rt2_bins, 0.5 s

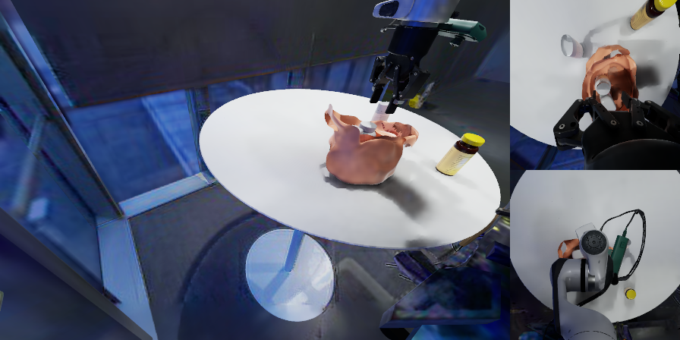R 533 -36 155, 2 -1 -100, -92 40 -2, 62. Camera 293 508 342, 64 -44 -63, -54 -84 3

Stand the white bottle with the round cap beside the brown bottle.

0 128 128 120 128 129 127 77
